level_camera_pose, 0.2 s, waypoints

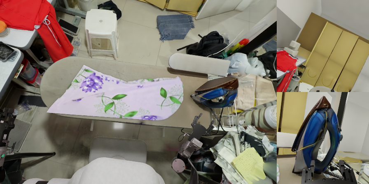R 426 759 127, 55 -22 81, 79 -19 -58, 56. L -453 724 136, 10 -15 98, 86 -49 -17, 26. Camera 863, 11 94 32, 99 -12 0
R607690282555478581579481442056 L387681284510485598586451483026

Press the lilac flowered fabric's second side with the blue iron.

R616688288569487571572501431056 L387681284511485598586451483026
